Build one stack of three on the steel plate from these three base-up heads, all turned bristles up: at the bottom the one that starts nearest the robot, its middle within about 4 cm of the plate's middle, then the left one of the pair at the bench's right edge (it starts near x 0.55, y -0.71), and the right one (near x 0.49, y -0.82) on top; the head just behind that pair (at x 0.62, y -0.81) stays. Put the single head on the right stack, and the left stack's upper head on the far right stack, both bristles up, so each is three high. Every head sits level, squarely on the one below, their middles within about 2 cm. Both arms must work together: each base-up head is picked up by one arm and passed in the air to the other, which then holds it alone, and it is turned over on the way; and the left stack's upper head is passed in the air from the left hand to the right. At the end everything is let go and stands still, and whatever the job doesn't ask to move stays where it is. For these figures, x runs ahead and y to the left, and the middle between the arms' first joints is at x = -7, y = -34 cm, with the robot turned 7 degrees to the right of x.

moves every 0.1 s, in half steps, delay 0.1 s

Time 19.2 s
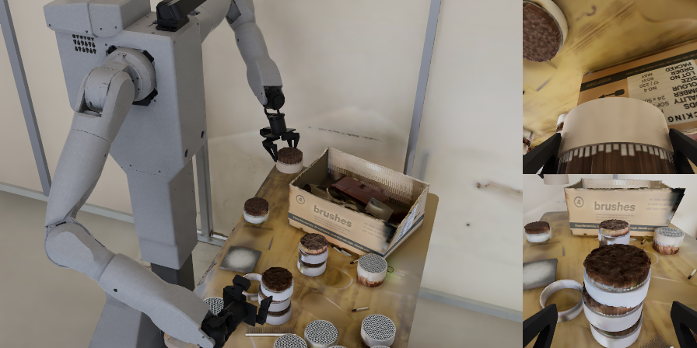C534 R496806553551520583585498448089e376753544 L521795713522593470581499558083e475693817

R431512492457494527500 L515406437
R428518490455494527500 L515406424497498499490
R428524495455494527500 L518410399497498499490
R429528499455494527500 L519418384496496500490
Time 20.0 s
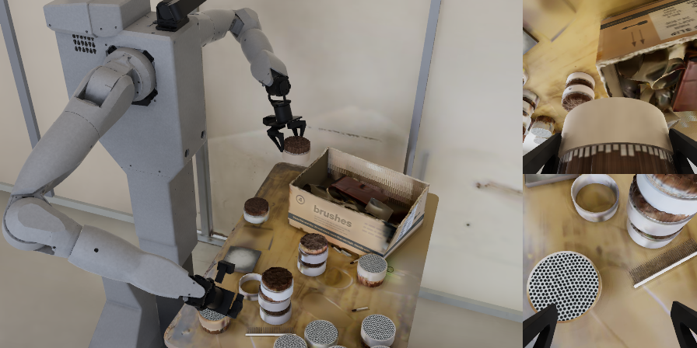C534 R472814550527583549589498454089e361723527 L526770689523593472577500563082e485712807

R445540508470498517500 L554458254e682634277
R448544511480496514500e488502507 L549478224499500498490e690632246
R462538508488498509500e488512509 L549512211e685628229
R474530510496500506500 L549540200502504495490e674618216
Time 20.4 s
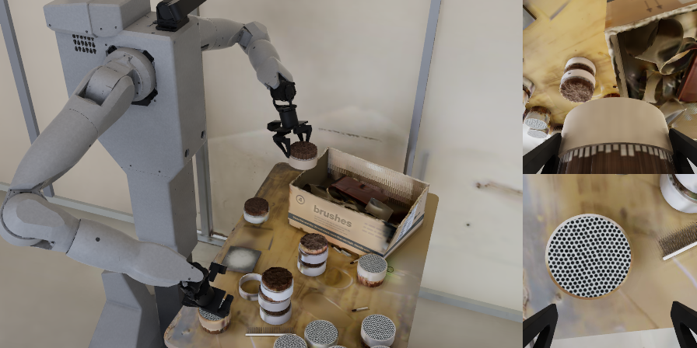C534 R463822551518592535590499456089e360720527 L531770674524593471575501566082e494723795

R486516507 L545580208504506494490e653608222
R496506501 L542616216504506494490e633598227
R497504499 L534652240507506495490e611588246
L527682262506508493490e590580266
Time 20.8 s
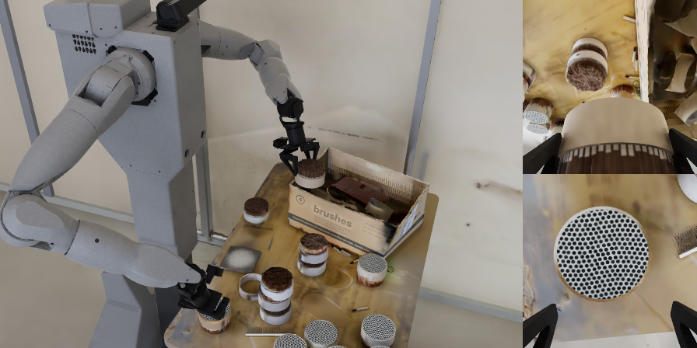C534 R462824553517592535590500457089e359721527 L535776657523593470574503567082e504732780

L523694297506506493490e572566296
L515696332504506494490e555552326
L508664371504506492490e544534364
L505622411504506492490e532516403
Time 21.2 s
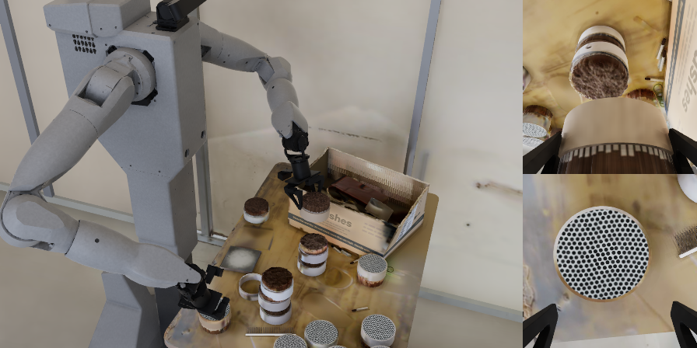C534 R462824553517592535590500457089e359721527 L538798637523593472575501566082e511740761

L507560449502504495490e520504444
L509504478
L518484496
L512494504
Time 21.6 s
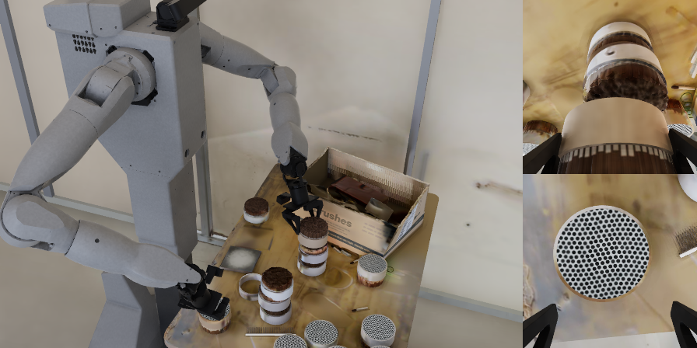C534 R462824552517592535590500457089e359721527 L538809627524593472577500564082e515742750

L504504505
L501504504
L501502504
hold
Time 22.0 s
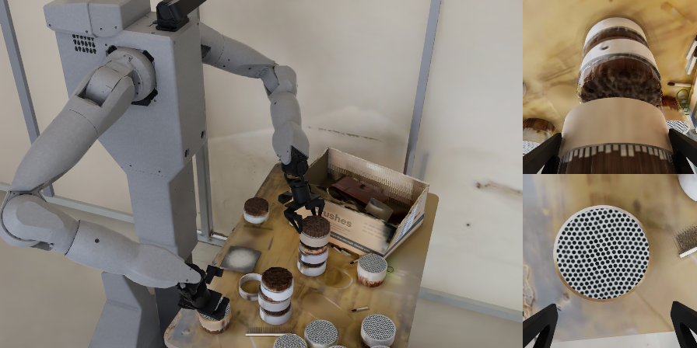C534 R462824552517592535590500457089e359721527 L538809628524593472577499564082e515742750

hold
hold
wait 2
R501510502 L500504500
R499520503499502498500 L500508500
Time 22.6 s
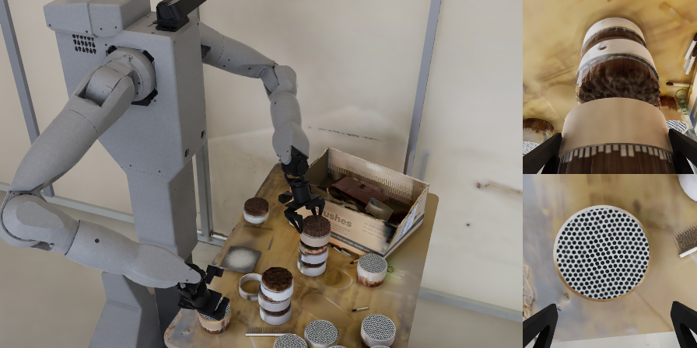C534 R462825552517592535590500457089e359723528 L538809628525593472577499564082e515741750

R500542506 L500520500
R500558511502502499500 L499526498e511486496
R504562516 L499528498e515484494
R511552519 L500522500
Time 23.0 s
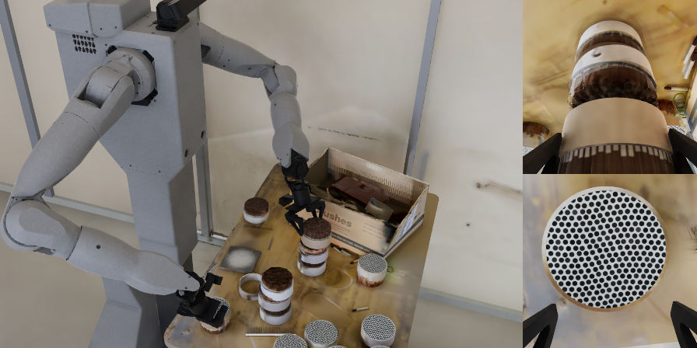C534 R460834553517593534589500455089e359728531 L538814630525593473576498565082e515741750

R516534520 L511500490
R518522521 L507498491
R519510523 L502500493497500499514
R518504521 L499498492497500499510e511488496
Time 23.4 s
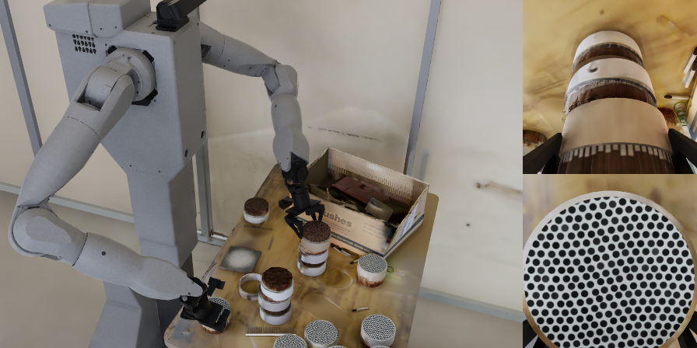C534 R463841557518592535589500455089e360736535 L539817630526593473576498565082e516740750

R513502517 L498500494498500501508e511486496
R509500514 L500496496
R506500511501502497480 L502494493
R505498507499502498480 L497502497
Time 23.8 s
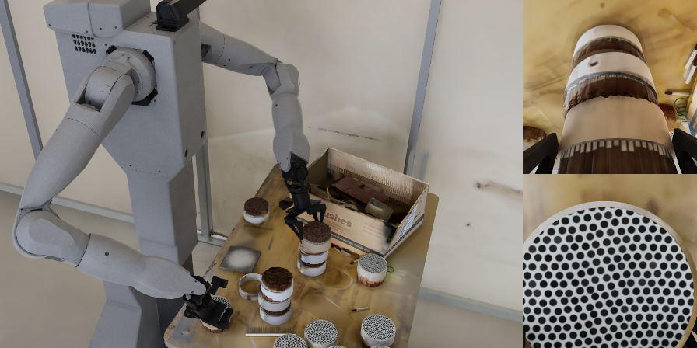C534 R464841559518592535589500455084e361738536 L540816629527592472576498565090e517739749

R503498503500500500487 L496504500
R505498502502500499488 L496502500
R503498501502500499488
hold
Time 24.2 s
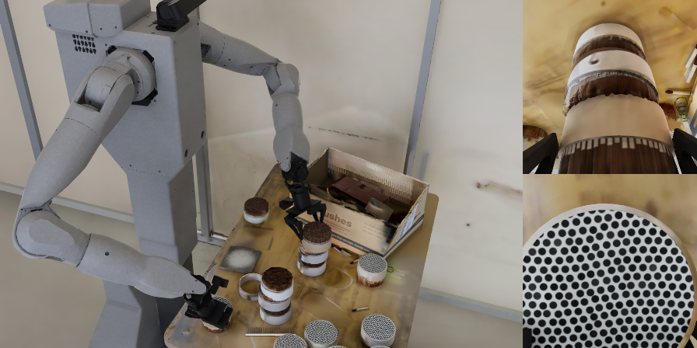C534 R464841559518592534589500454083e361738536 L539816629526592472576498565090e518739749

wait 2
R501494502 L498502501
R501486502 L497502503
R500460504511500502490 L494504507
R502436506522502502490 L490506512
R508408497532502505490 L485494518
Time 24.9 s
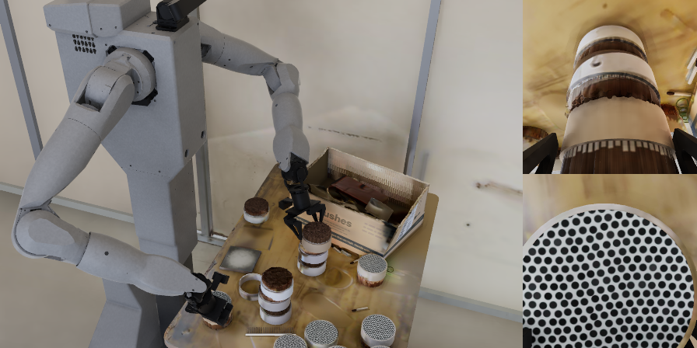C534 R464835562517589543588506453083e361736535 L538816629526592472576499565090e517738750

R506398498540502509490 L487480522
R512390508546502509490 L490452525
R515390512546504509490 L496432525
R520392518548504508490 L492414518497500499500
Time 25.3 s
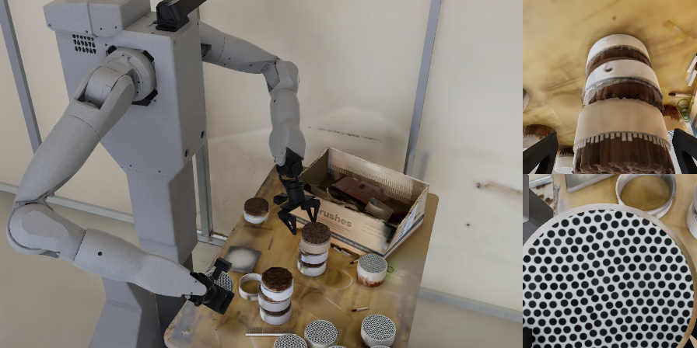C534 R466814564512572568586527456083e361731531 L533809632524593471576500565090e517736754

R526392524548504508490 L492404512493502498500
R535396530548504508490 L483404506482504503500
R538396535548504508490 L476408505473506508500
R547402547550504507490 L469416503464506511500
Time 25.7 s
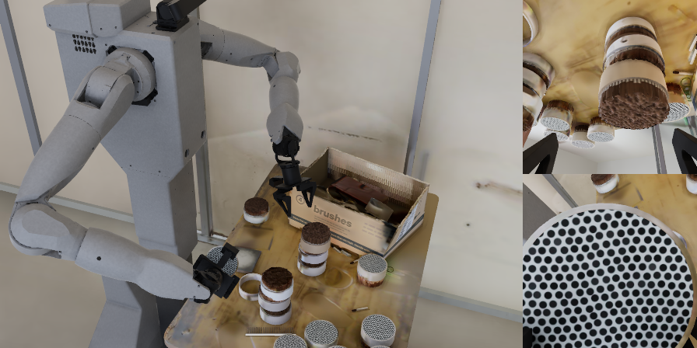C534 R470796568510550586583544465083e364731531 L528792631521590462579508561090e518731760

R547406553550504507490 L469420503458506513500
R556412558550504507490 L465422498455508512500e473474570
R555416563550504507490 L461430499458508513500
R560424570551504507490 L457432494458508513500
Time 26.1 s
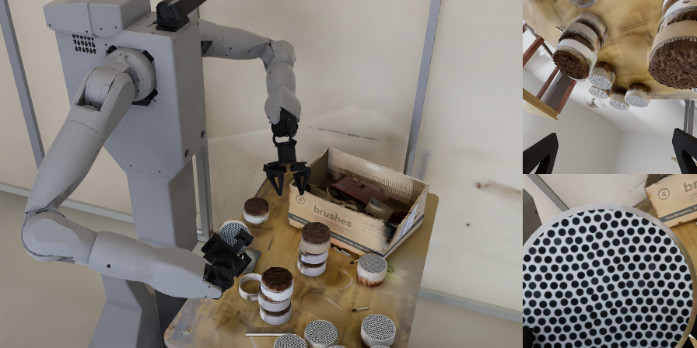C534 R479778578512519598578559479083e369741535 L521774628508575434580535549090e514726772

R560428576552504508490 L458430490456508514500
R556442575550502507490e542562544 L457432486454510515500
R551448573544502505490e539556543 L454436485456510514500
R538464550531502503490 L459448481462506512500
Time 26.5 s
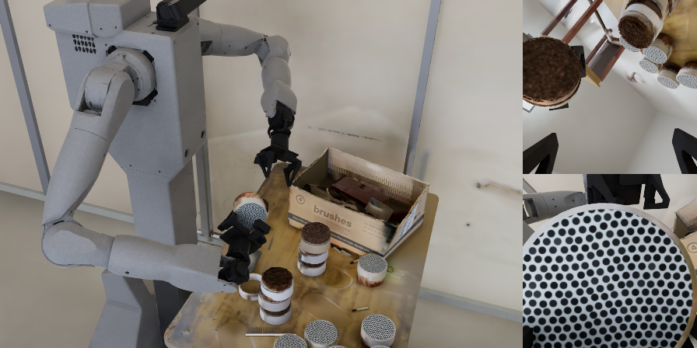C534 R490767592514485598573568499083e376753544 L511758624494549413578556527090e510725779

R526470531522502501490 L459456477464506513500e479530501
R511484513511500500490 L473474480476506509500e485530495
R503492503 L482490485485504506500
R501494497e504490488 L491502493
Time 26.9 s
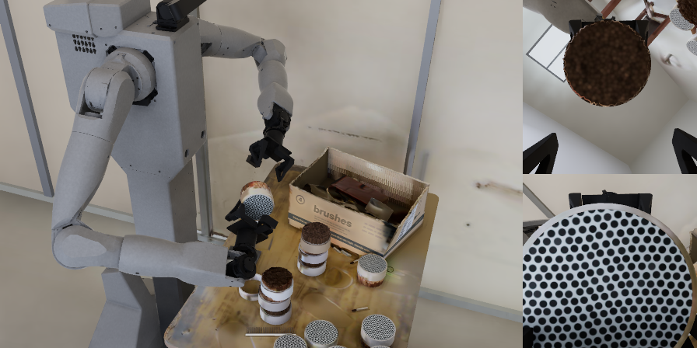C534 R494764599516474595572569507083e379759549 L504750620486527405574567508090e507729780

R501492497e504490488
R502492495 L503504501
R501494497 L505504502
L503504503
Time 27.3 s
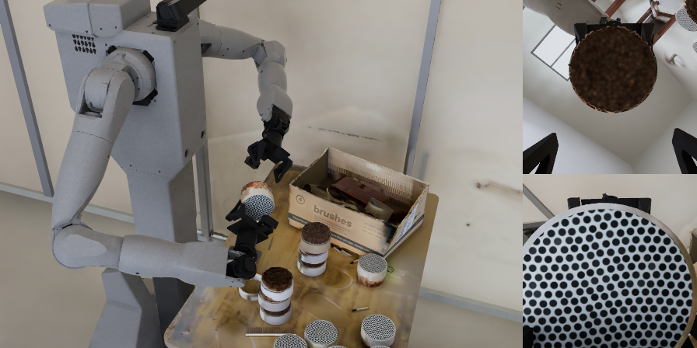C534 R494763598516474595572569507083e380758548 L503750619486526404574567507090e507730779

L503502501
hold
hold
hold
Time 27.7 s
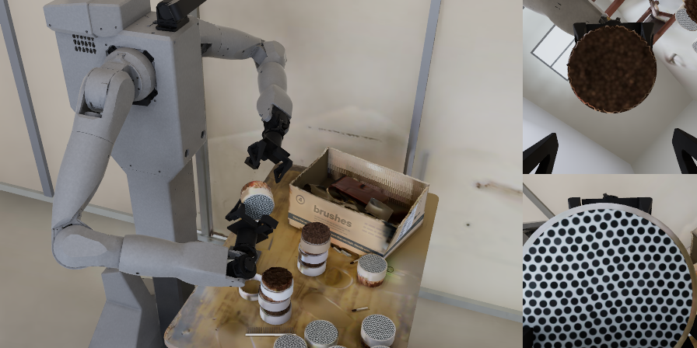C534 R494763598515473595572569508083e380758548 L503750619486526404574567507090e506730779

hold
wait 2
L500502489
L502504478
L502508454
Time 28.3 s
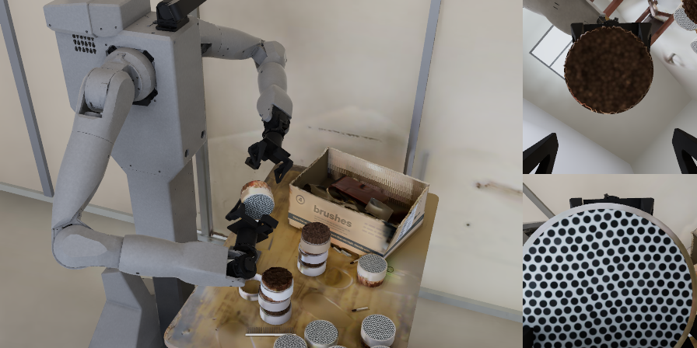C534 R494763598515473595572569508083e380758548 L504751618487527405574567509090e507732777

L501508434501500502500
L498508426
L493506428
L488508445
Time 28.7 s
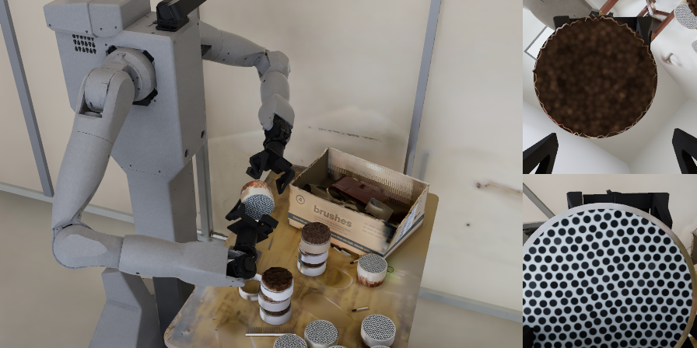C534 R494763598515473595572569508083e380758548 L505753606488527404573567509090e510737767

L487512458
L482516475
L481520484
L488518492
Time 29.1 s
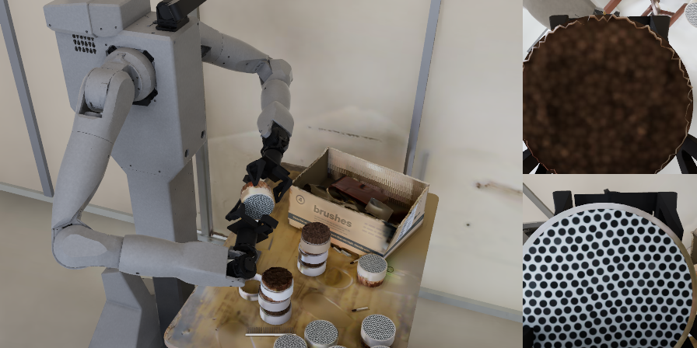C534 R494763598515473595572569508083e380758548 L502754600487525404574567508090e511740761

L490518497
L491516499504500500481
L494516500504500500481
L496514501504500500485e493510498
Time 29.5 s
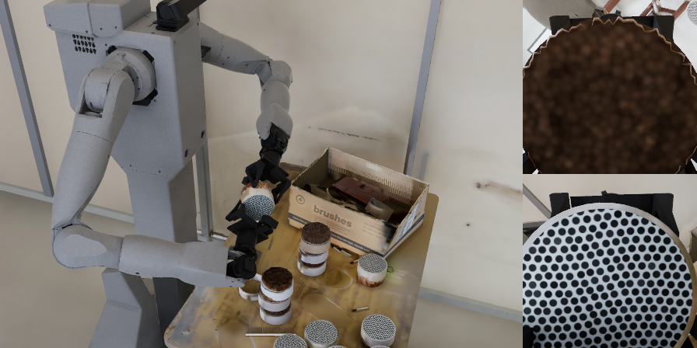C534 R494763598516474595572569507083e380758548 L502755599488525404574567508086e511741760

L496516501504500500485
L494516502504502500485
L496516501
L496514501
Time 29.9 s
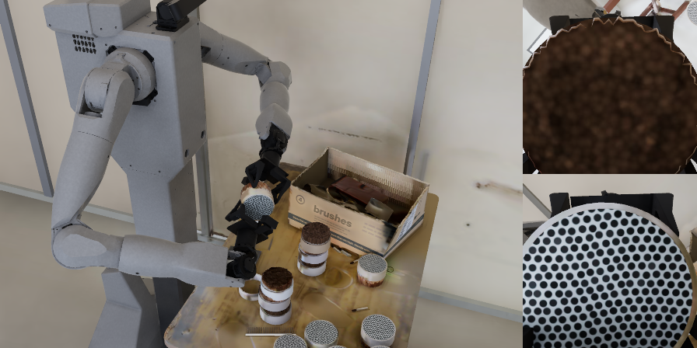C534 R494763598516474595572569507083e380758547 L501755599487525404574567508086e510742760

L496512501
L499512503
L497512503
R500498500500500500514 L497512503
R500498500500500500508 L499512503
R502498499500500500507 L497512503
